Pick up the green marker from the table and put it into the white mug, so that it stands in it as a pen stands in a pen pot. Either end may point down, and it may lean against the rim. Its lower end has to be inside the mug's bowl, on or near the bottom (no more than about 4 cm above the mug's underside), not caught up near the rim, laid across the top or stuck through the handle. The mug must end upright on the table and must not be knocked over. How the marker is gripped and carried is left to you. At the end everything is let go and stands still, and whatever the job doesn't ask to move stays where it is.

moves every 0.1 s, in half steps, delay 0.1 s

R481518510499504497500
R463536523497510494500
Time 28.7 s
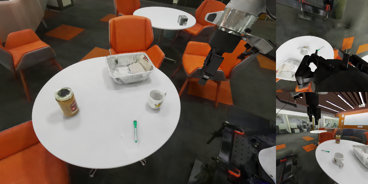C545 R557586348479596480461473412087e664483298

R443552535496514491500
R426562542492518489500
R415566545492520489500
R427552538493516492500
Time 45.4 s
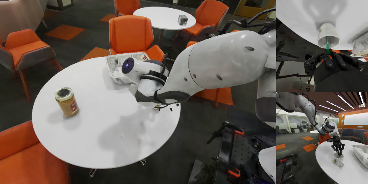C545 R541652402555574539442500582018e569535301

hold
hold
hold
R500498500500498500540
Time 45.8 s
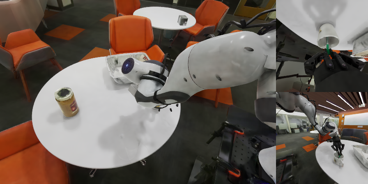C545 R541652402555574539442500582018e569535301

R501496498500498500540
R499492497500498500540
R500486496500500500540
R491460491500500500540
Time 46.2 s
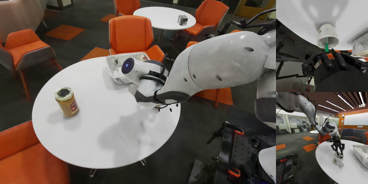C545 R540652402554574539442500581045e569535300

R483432484500500500540
R475398475498500499533
R471372464497500496524
R473366461497500496514
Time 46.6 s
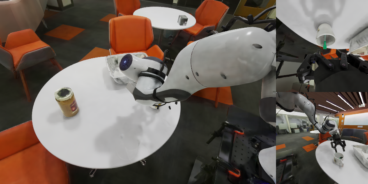C545 R537645401553575540442498581077e570533299

R479370464497500496506
R494408474
R507442483
R515470492499502493500
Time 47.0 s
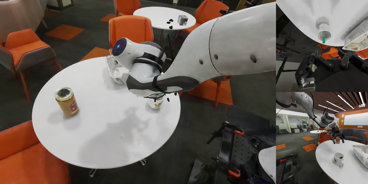C545 R531630397552576539441498581086e574526296

R520482497502500492500
R519484499502500492500
R517484498502500492500
R515486497
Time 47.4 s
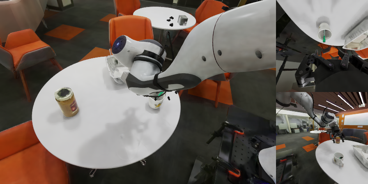C545 R532629397553575539441499581086e574524296

R509488496
R505492496
R500494496
R500496496
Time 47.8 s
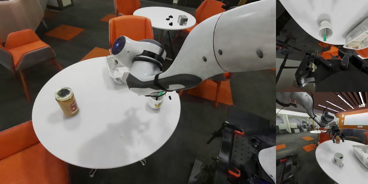C545 R533628397555574539441500581086e574524296

hold
hold
hold
hold
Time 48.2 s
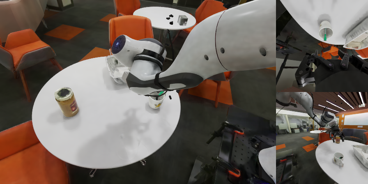C545 R533627396555574539441500581086e575523296

hold
hold
hold
hold
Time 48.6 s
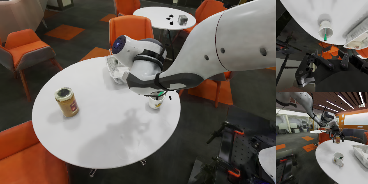C545 R533627396555574539442500581086e575523296

hold
hold
hold
hold
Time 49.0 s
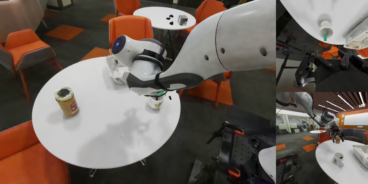C545 R533627396555574539442500581086e575523296

hold
hold
hold
hold
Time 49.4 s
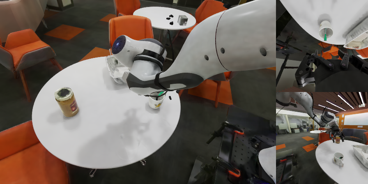C545 R533627396555574539442500581086e575523296

hold
hold
hold
hold
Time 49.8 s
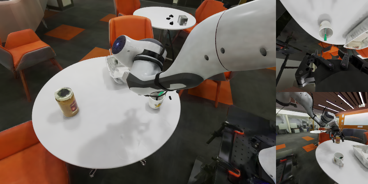C545 R533627396555574539442500581086e575523296

done
